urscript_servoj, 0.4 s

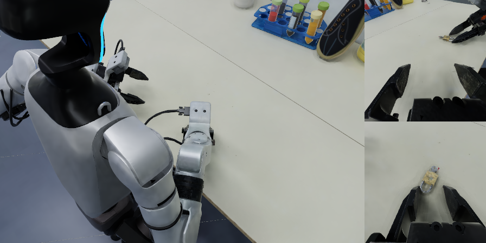R joints -4 -23 23 -37 13 59 12, 250 -41 10, 59 53 -61, 67 -75 0, 41. L joints 24 38 12 -36 -22 22 -43, 210 139 57, 61 -65 -44, -74 -68 -2, 82. Camera -121 -357 669, 43 44 -79, 71 -70 0
servoj([-0.0653, -0.3989, 0.3944, -0.6538, 0.2320, 1.0319, 0.2157]) # right
rq_move(128) # right
servoj([0.4197, 0.6673, 0.2166, -0.6313, -0.3835, 0.3857, -0.7550]) # left
rq_move(0) # left

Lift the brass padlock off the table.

servoj([-0.0721, -0.4124, 0.3745, -0.6427, 0.2401, 1.0269, 0.2317]) # right
rq_move(131) # right
